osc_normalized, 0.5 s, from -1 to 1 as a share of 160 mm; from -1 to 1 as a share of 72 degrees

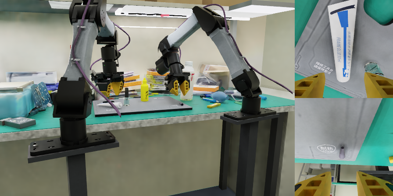R 262 -179 61, -53 11 -84, -14 -99 -4, 28. L 350 103 69, -6 -4 -100, 48 -88 0, 47. Camera -582 382 238, 89 -42 -19, -43 -90 -1

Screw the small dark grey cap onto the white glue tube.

[-0.077, 0.025, -0.150, -0.015, 0.038, -0.031, 0.40, -0.004, 0.013, -0.163, -0.001, -0.002, 0.000, 0.01]
